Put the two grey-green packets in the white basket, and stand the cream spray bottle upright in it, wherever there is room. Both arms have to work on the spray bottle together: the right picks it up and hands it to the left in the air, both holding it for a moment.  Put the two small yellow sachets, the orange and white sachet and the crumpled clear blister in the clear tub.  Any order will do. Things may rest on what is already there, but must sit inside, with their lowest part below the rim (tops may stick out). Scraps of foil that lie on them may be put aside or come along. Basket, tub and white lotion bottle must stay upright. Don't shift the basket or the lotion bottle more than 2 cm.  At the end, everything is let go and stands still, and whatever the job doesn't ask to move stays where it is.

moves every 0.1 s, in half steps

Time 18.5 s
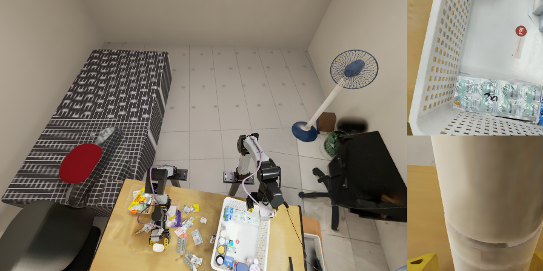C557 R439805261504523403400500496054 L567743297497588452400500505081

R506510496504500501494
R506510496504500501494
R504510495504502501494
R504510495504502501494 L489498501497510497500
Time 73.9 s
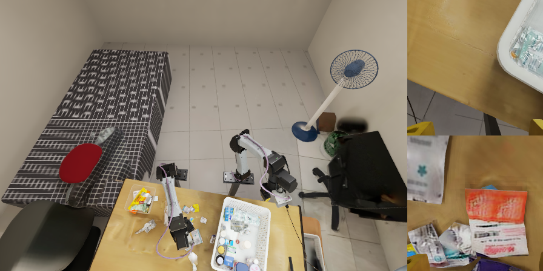C557 R471801281504600495416501446069 L587751314511591460404499473055

R492544487498500499507
R492550487
R494546487
R496532486
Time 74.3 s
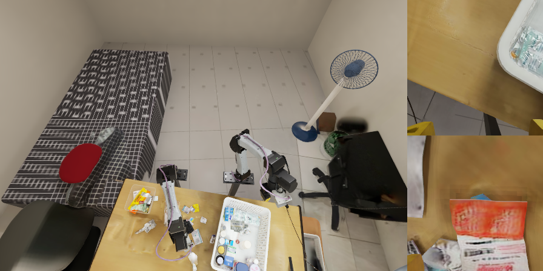C557 R469808280504600496415501447073 L587751314511591460404499473055

R500526487
R501522490
R500524494
R499522497
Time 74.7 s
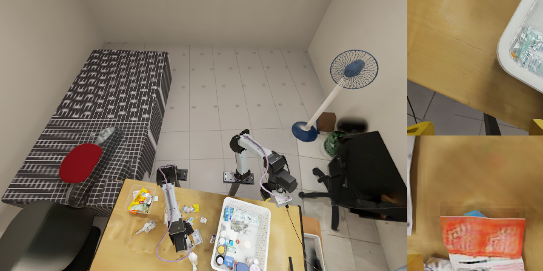C557 R469811279504600494415500447073 L587751314511591460404499473055

R501520498
R501520498
R501522498
R500516500
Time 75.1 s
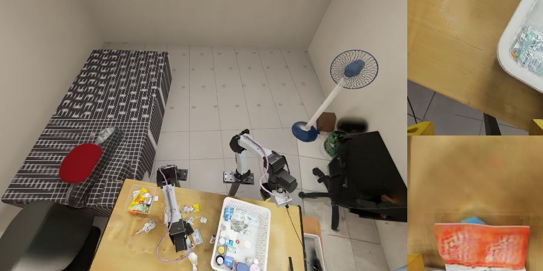C557 R469814279504600494415500447073 L587751314511591460404499473055

R500510500
R500506500
R500504500
R500504500
R501504503
R501504503
R501504503
R499504502
R501504503
R501504503
R501504503
R499504502
R500518506502496501495
R499532508502496501495
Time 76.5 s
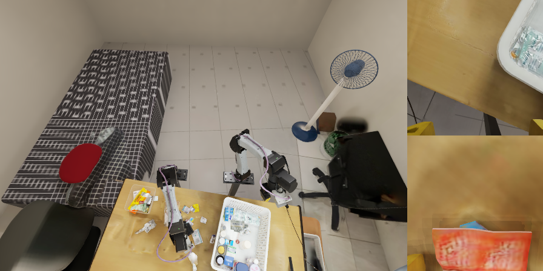C557 R469814279504600494416500446071 L587751314511591460404499473055

R499532508502498501494
R499528508502498501494
R499528508501498503494
R497530509503498503494
